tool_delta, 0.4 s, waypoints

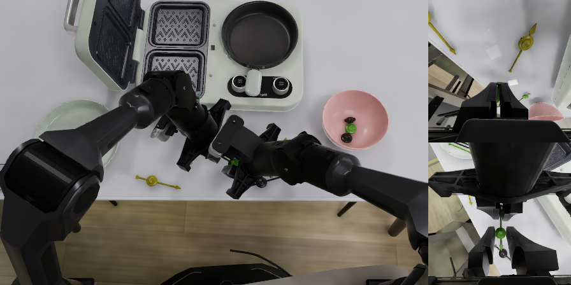R 7 797 245, -43 87 25, 51 0 86, 20. L -27 802 267, 34 92 -20, 52 0 86, 2. Camera 857, -4 94 34, 100 4 0

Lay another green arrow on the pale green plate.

R481500493501497499494 L520501491499503500498
